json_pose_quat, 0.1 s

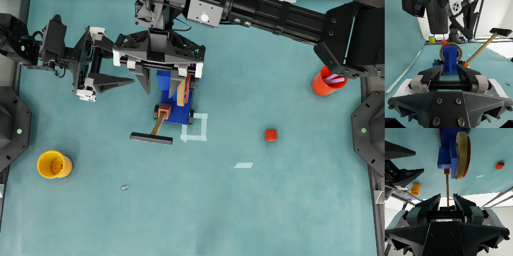R 48 63 178, -48 6 -87, -14 -99 2, 36. L 118 137 104, -12 -99 -9, -99 12 0, 39. Camera -151 8 782, 21 -1 -98, 1 -100 1
{"right": {"position": [0.048, 0.063, 0.178], "rotation": [0.011, -0.965, 0.072, 0.251], "gripper": 0.036}, "left": {"position": [0.118, 0.137, 0.104], "rotation": [0.504, 0.491, -0.552, 0.448], "gripper": 0.039}}

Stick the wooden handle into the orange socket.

{"right": {"position": [0.045, 0.064, 0.183], "rotation": [0.014, -0.965, 0.068, 0.252]}, "left": {"position": [0.118, 0.148, 0.099], "rotation": [0.499, 0.497, -0.555, 0.443], "gripper": 0.040}}
